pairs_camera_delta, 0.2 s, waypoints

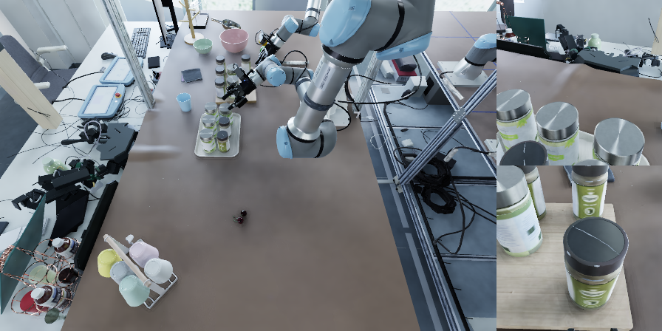R 57 -632 1601, -61 48 63, -6 -82 57, 36. L -113 -310 1285, -78 59 23, -40 -75 53, 79. Camera 1018, -1 -57 -82

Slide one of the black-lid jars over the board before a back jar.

R: position x=-20 y=+8 z=+11 rotation rx=+0.1 ry=+0.0 rz=+0.1 grip=-1 | L: position x=-2 y=+16 z=-11 rotation rx=+5.5 ry=+8.5 rz=-8.6 grip=+1
